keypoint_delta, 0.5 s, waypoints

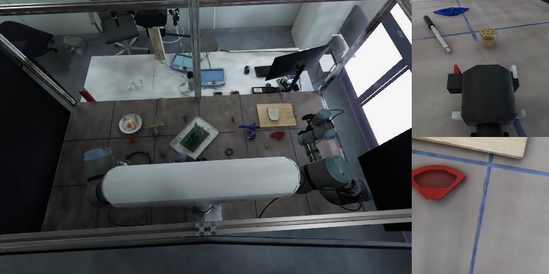R 771 1458 679, 2 100 -6, 97 -1 23, 87. L 39 1619 451, 75 65 -14, -18 0 -98, 29. Camera 1651, 0 91 42, 100 0 0

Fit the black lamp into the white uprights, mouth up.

R500500500496500499504500501 L500455500505500529495500472
